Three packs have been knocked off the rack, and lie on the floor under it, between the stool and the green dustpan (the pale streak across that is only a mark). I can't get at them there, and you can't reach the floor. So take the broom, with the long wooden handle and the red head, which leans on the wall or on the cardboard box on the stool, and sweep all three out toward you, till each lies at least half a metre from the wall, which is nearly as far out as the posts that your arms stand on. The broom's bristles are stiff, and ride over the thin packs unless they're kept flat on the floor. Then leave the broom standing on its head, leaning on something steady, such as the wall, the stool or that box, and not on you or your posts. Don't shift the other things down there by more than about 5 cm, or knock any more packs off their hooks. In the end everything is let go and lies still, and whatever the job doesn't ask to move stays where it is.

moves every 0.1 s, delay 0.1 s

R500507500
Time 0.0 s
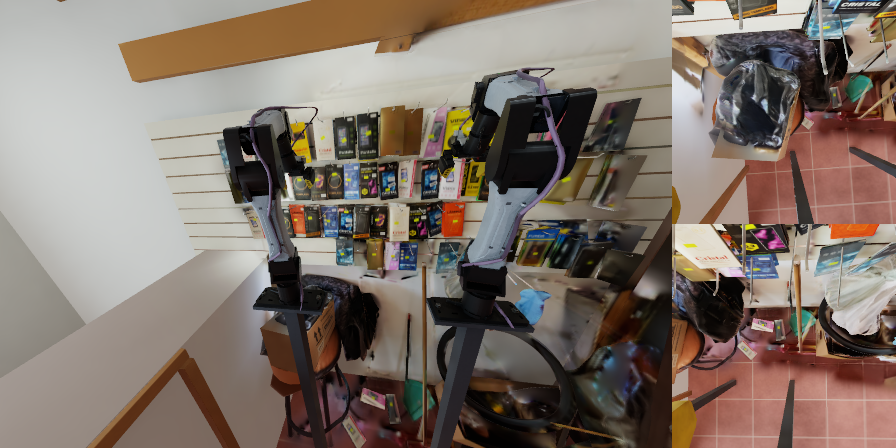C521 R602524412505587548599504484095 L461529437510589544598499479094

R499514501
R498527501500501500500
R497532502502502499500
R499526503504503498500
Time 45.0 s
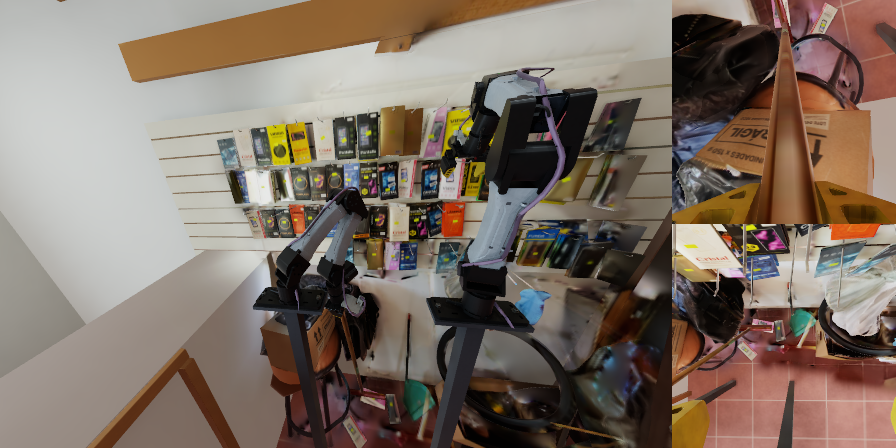C521 R602524412505587549599503484082 L492655401510597523457525413022

L498501497
L499501497
L500501498
hold
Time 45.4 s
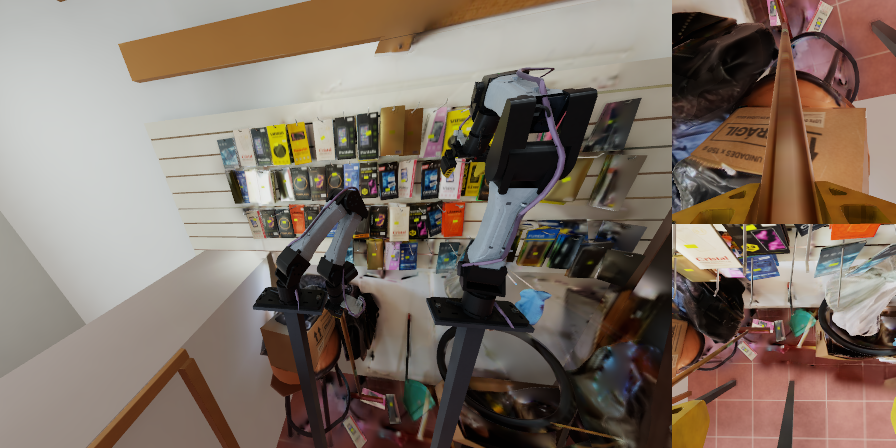C521 R602524412505587549599503484082 L492655401508597522457523413022

L502500500
L503500501
L503500501
L503500501
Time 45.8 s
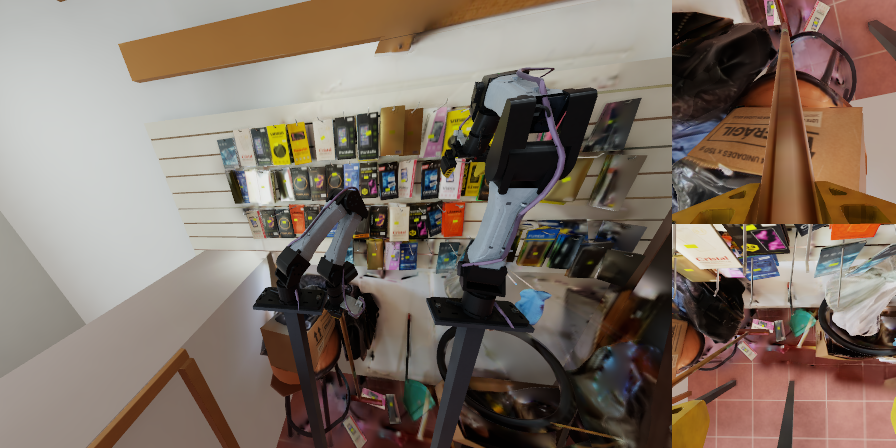C521 R602524412505587549599503484082 L491655400508597521457522413022

L502500502
L502500502
L501500502
hold
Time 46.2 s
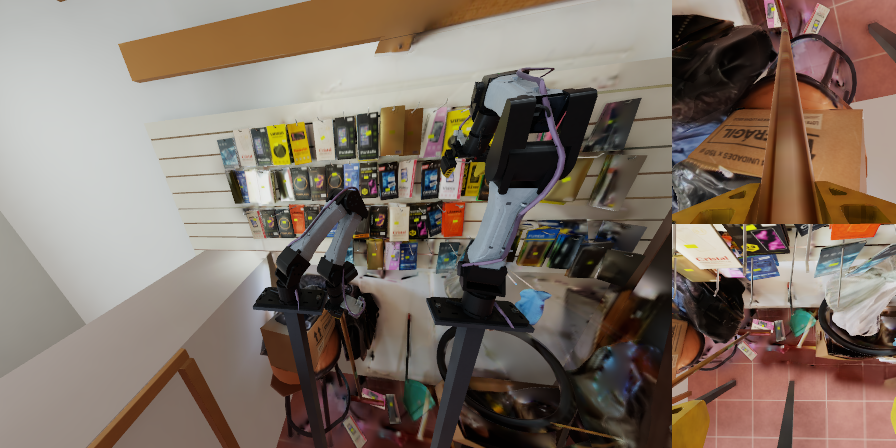C521 R602524412505587549599503484082 L492655400509597521457523413022

hold
hold
hold
L498500499
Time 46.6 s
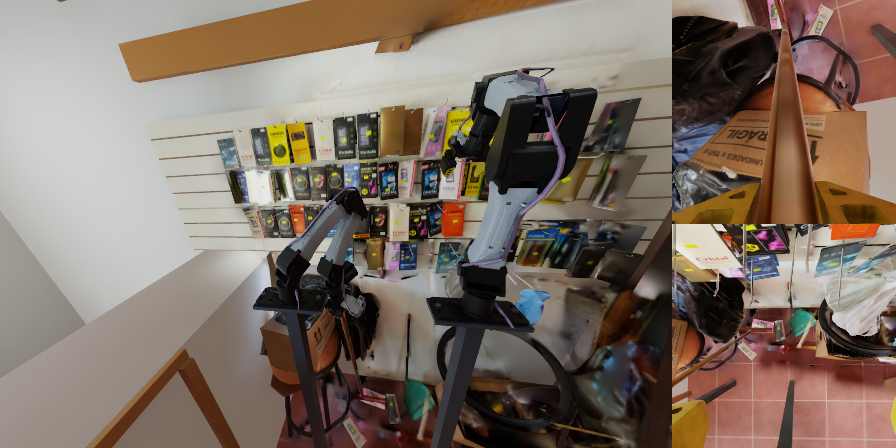C521 R602524412505587549599503484082 L492655401510597522457524413022

L498500499
L498500499
L498500499
L500502496500498502490
L501504494500497502490
L503507490501494504490
L503511486501492505490
L504515485502489506490
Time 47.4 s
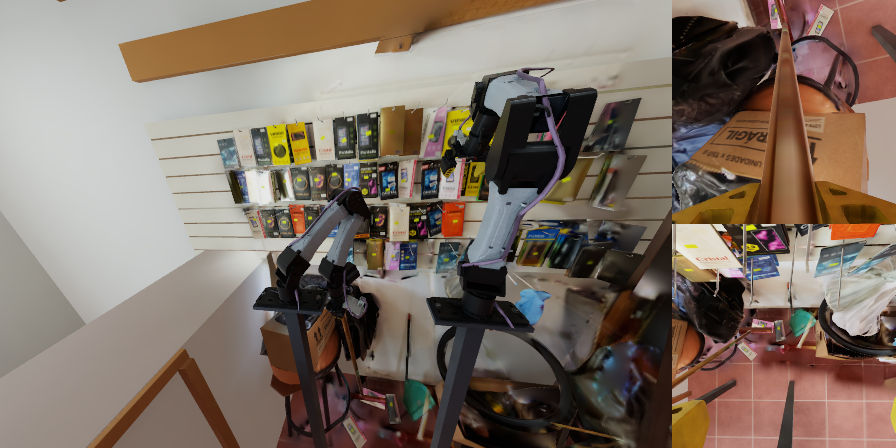C521 R602524412505587549599503484082 L494656399509597522458524413022

L502517486503486506490
L499517487504486506490
L495517489504486507490
L489517494504488507490
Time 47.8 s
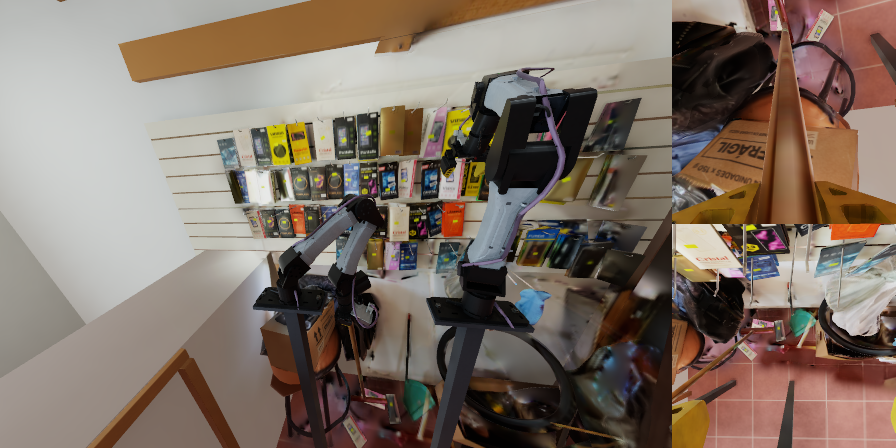C521 R602524412505587549599503484082 L501661395508597523463525410022

L484516498504490508490
L479517499504493508490
L479517500504495508490
L479515499504497509490
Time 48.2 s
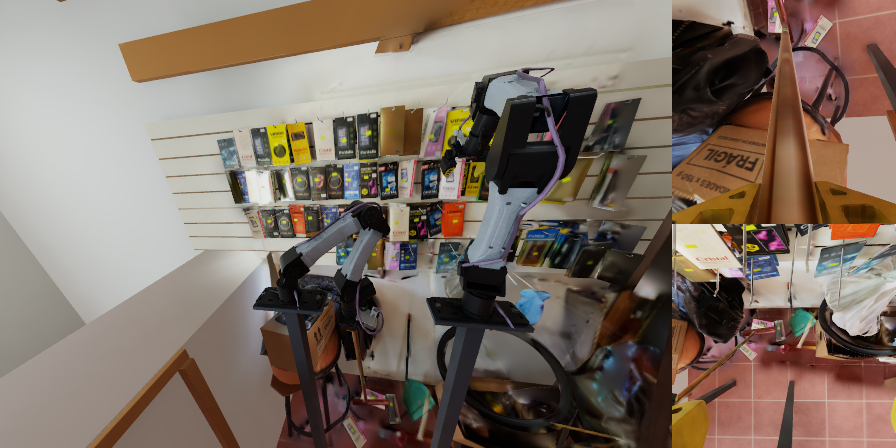C521 R602524412505587549599503484082 L503666393508597523470524408022

L480512498504497509490
L479509488502496508490
L475511478500495509490
L470513466497493509490
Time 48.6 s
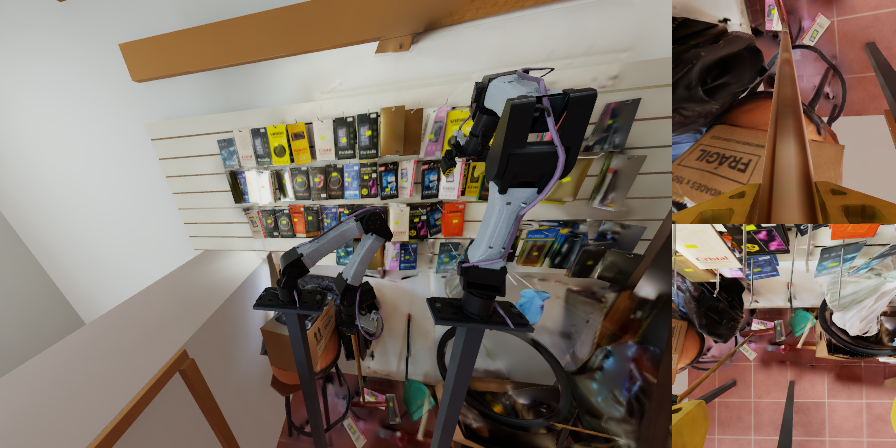C521 R602524412505587549599503484082 L503668391507597524470524408022

L469514458495491510490
L469513464494491509490
L467512459490490511490
L465511454487491512490
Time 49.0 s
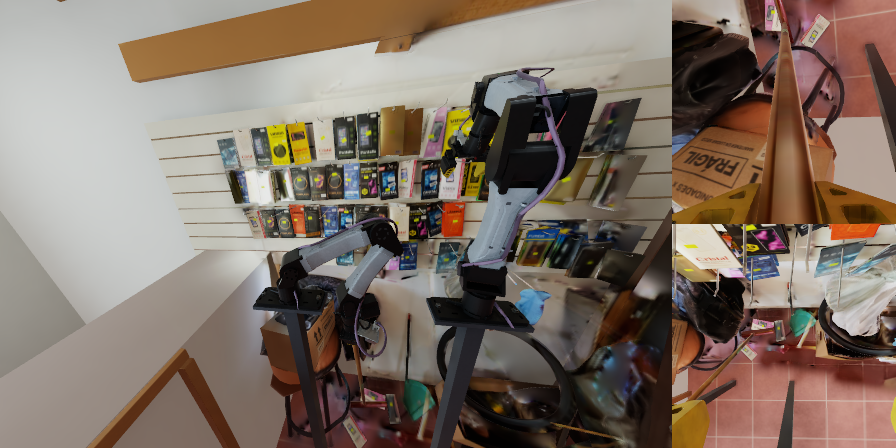C521 R602524412505587549599503484082 L503670383507596526472527408022

L464510459487492513490
L461510452485494515490
L459510447482493516490
L459508444483493517490
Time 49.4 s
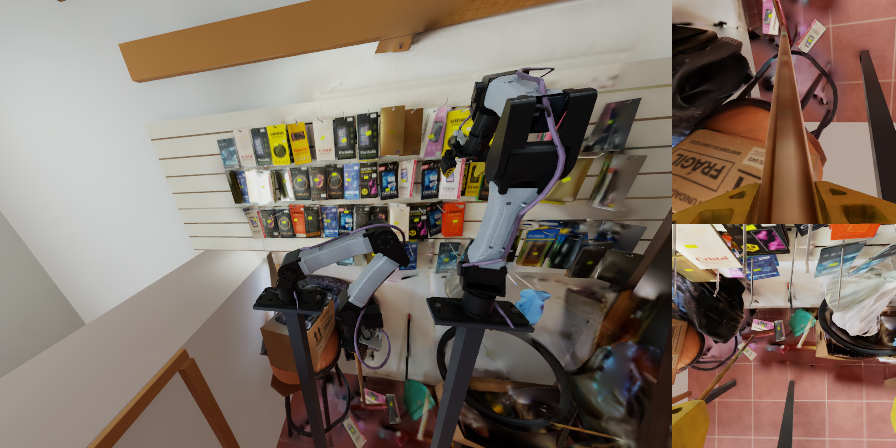C521 R602524412505587549599503484082 L504671376508596526474527407022

L458506443483493518490
L459503446483491518490
L461501449484489518490
L462499449483489518490
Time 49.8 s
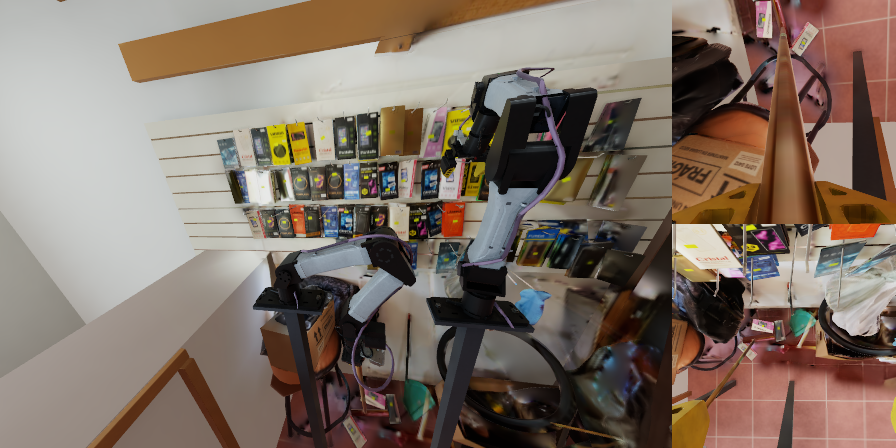C521 R602524412505587549599503484082 L504672365508596526471527408022

L463498448484489519490
L463497449484489519490
L463497449484489519490
L461496451484489520490
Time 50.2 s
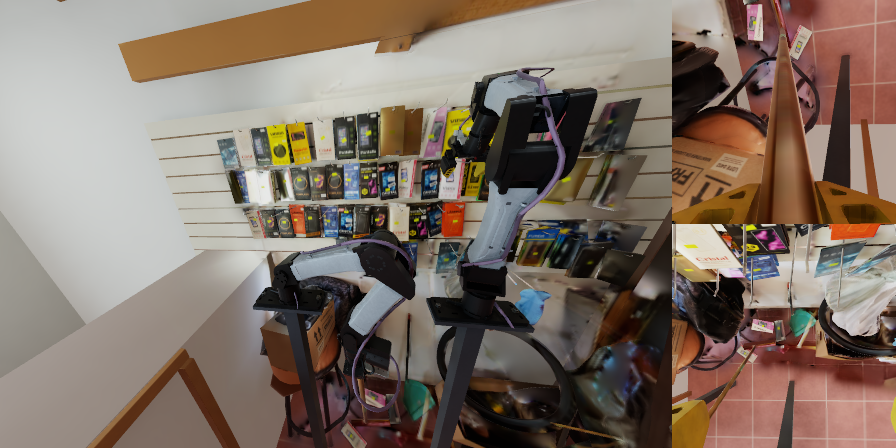C521 R602524412505587549599503484082 L505671355508597525473526407022

L462496452484489520490
L462495452485489521490
L461495452485490521490
L462495452485490521490
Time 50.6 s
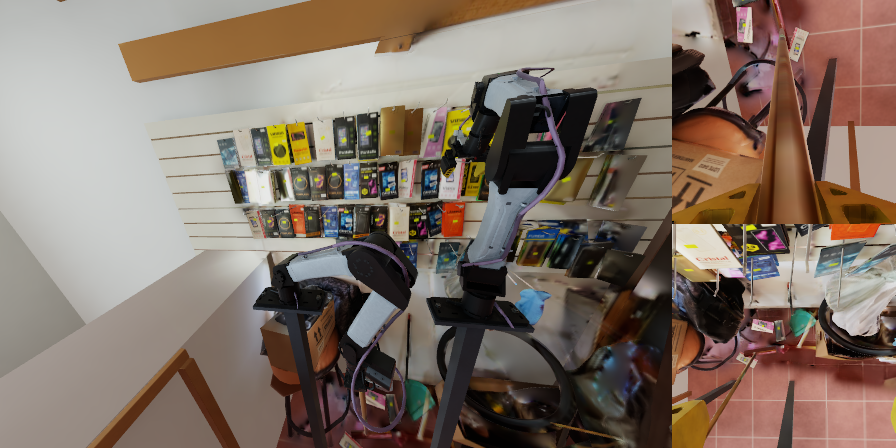C521 R602524412505587549599503484082 L505669345507597522474524406022

L461494454486490521490
L462494455486490521490
L463494454486490521490
L464493455487490520490
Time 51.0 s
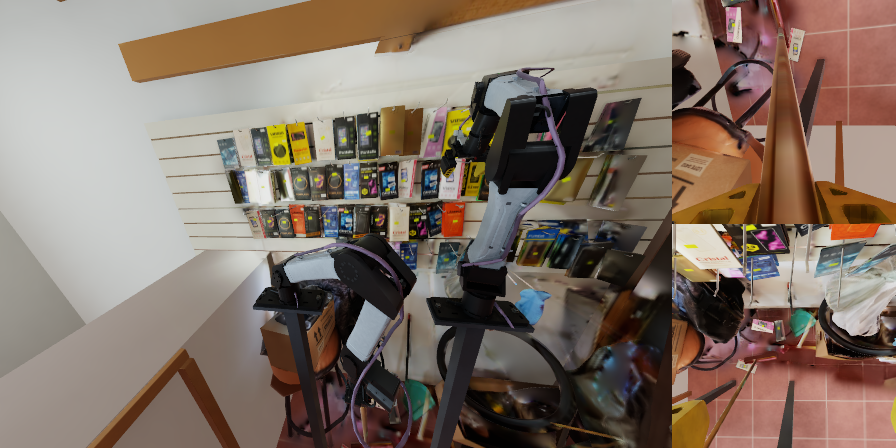C521 R602524412505587549599503484082 L505668336506598521475521405022

L465493455487491520490
L465492456487491520490
L467492456488491520490
L467492457488491519490
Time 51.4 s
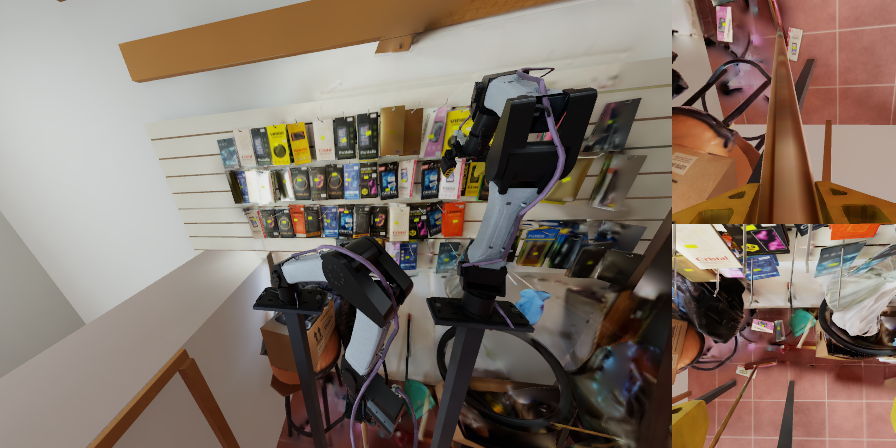C521 R602524412505587549599503484082 L504667328505598519477520405022

L467492457489492519490
L466491465491492518490
L467490472493493518490
L469483492500494515490
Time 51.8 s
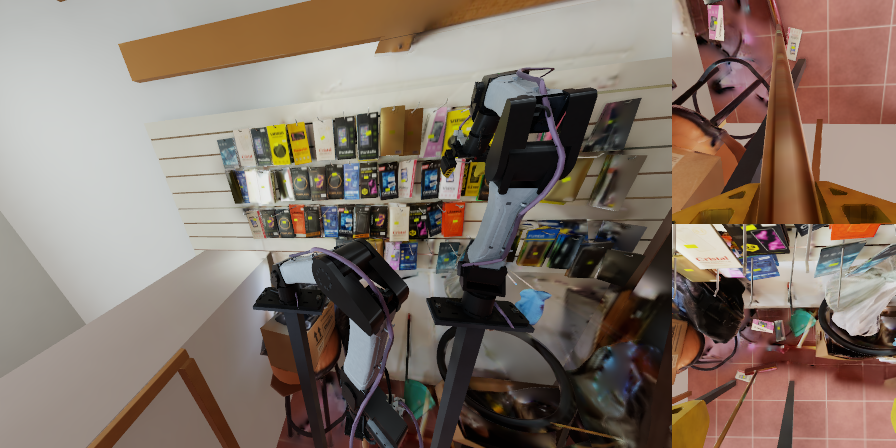C521 R602524412505587549599503484082 L504666321504598518478518404022

L471476509508496512490
L472469516510497511490
L472466525514499510490
L474470536514499510490
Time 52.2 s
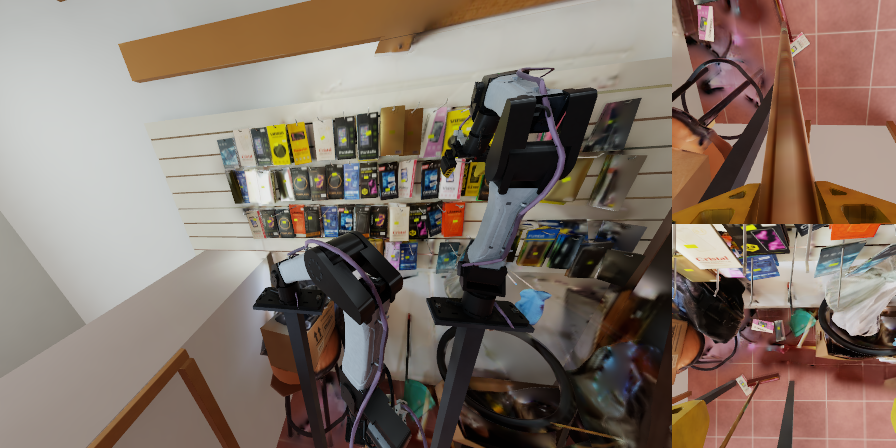C521 R602524412505587549599503484082 L504661315504599513480513403022

L475475550517500510490
L477481566520502511490
L480485577521503511490
L477489571522503512490
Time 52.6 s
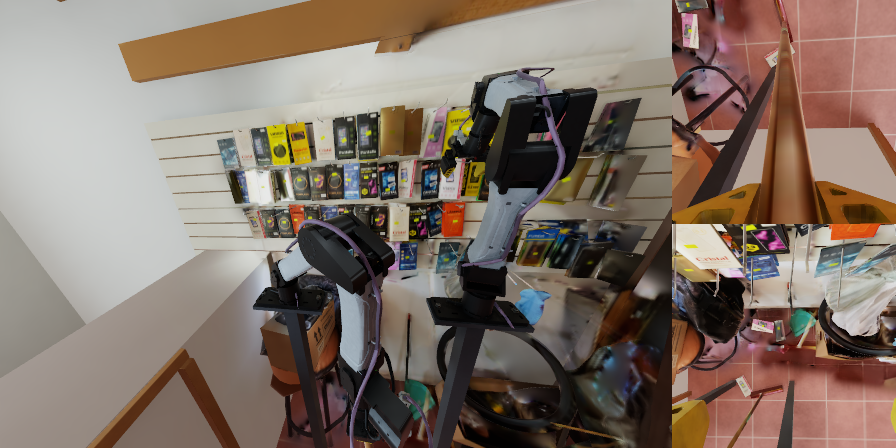C521 R602524412505587549599503484082 L505655314505600507481508402022

L478490571521505511490
L481490569520507510490
L486490571517507509490
L493490570515507508490
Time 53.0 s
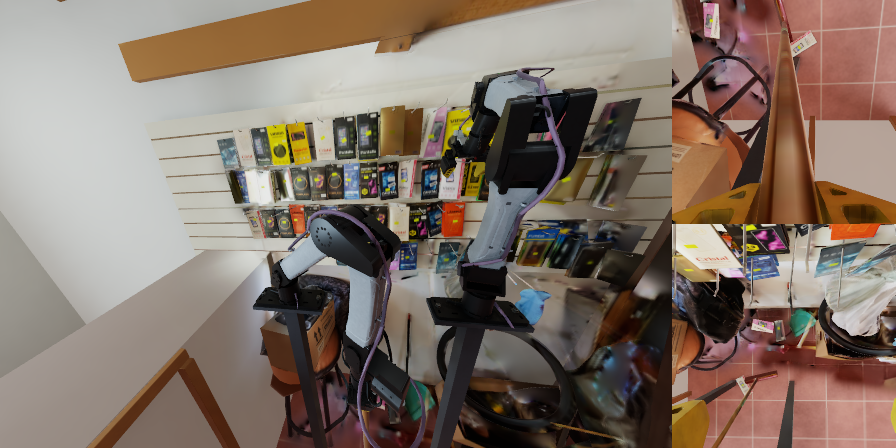C521 R602524412505587549599503484082 L506654330502599514480514403022

L493491556514507507490
L496492552513509506490
L498493552512510506490
L498493552511510506490
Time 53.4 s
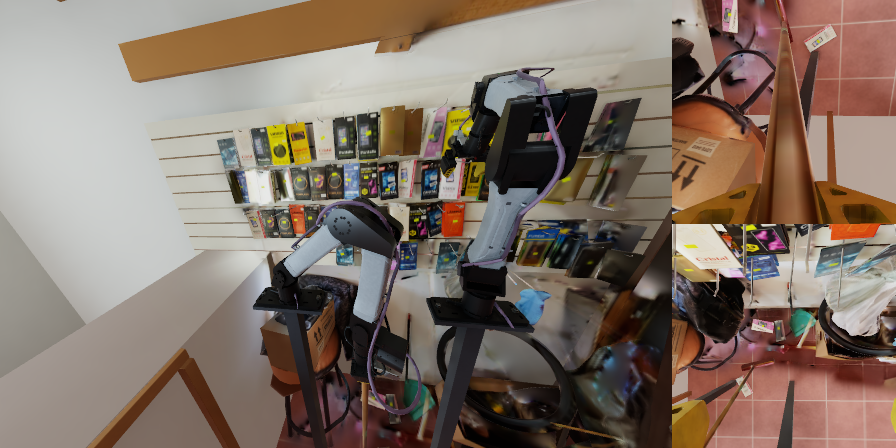C521 R602524412505587549599503484082 L509653344502598517478517404022

L499494556510508506490
L497494556511510506490
L495495555512510507490
L494495556513510507490
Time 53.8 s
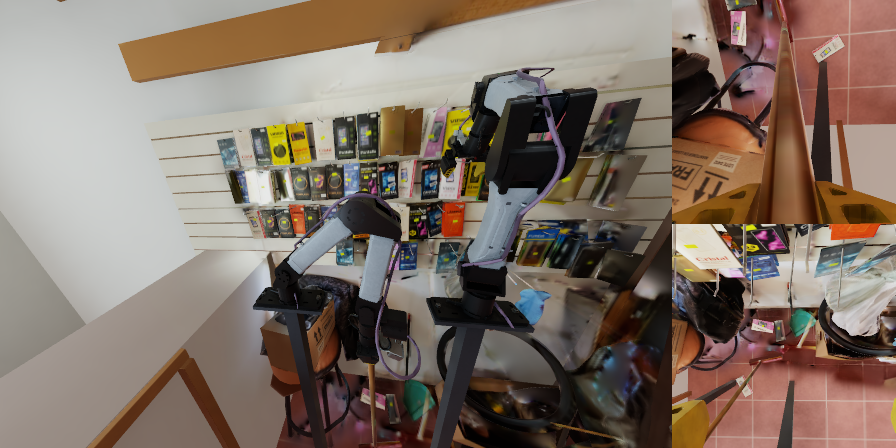C521 R602524412505587549599503484082 L515654356506599516476516404022

L494496556513509508490
L493497556513509508490
L493498556512509508490
L494499555512509508490
